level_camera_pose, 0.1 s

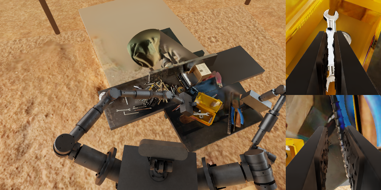R 669 1097 584, -23 96 14, 83 27 -49, 12. L 384 1168 605, 76 64 -4, -3 -2 -100, 4. Camera 1240, 0 85 53, 100 0 0
R667774396477596514583527451012 L596792401576564496497498400004

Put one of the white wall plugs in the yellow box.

R668774396478596514583526451012 L596792401577564497497499400001
